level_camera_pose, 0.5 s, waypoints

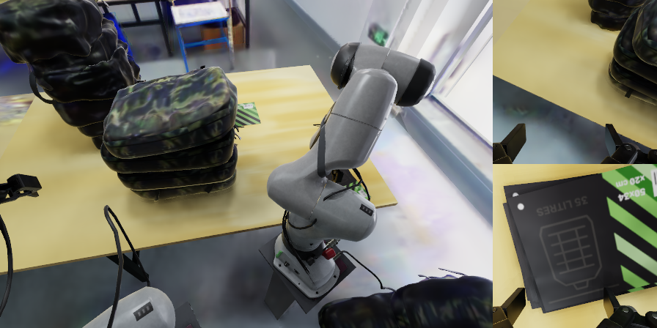R 403 974 687, 1 100 -6, 15 -6 -99, 88. L -492 452 251, -29 86 41, 82 1 57, 88. Camera 1000, 0 79 62, 100 0 0
R601743422501600494515494401088 L377613313471586541582501557088

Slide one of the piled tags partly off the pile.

R602746422503600495515494401088
